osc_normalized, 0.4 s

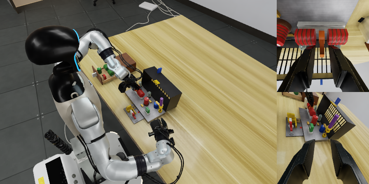R 266 -175 120, 44 84 -32, 87 -30 41, 27. L 304 77 80, 50 2 -87, -3 100 0, 22. Camera -16 -480 790, 33 56 -76, 86 -51 0

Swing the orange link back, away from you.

[0.000, 0.000, 0.000, 0.000, 0.000, 0.000, 0.30, -0.001, -0.008, 0.004, -0.003, -0.002, -0.004, 1.00]
